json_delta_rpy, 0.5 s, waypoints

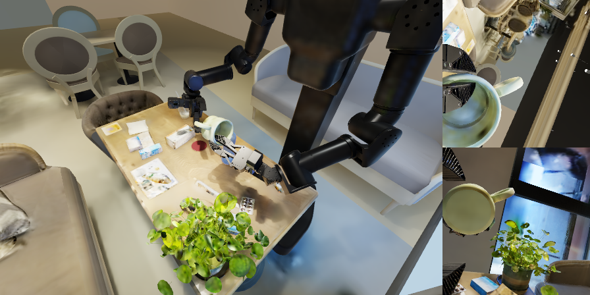R 334 -240 269, 41 91 5, 22 -5 -97, 105. L 379 -108 281, 22 -96 17, -88 -12 46, 13. Camera 709 308 752, -48 -54 -69, -75 66 0

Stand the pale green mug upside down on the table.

{"right": {"position": {"x": -2.4, "y": 27.0, "z": 2.9}, "rotation": {"roll": 9.0, "pitch": 3.3, "yaw": 1.9}}, "left": {"position": {"x": 12.8, "y": -11.1, "z": -13.9}, "rotation": {"roll": -5.6, "pitch": 0.9, "yaw": 1.1}, "grip": 0.00}}
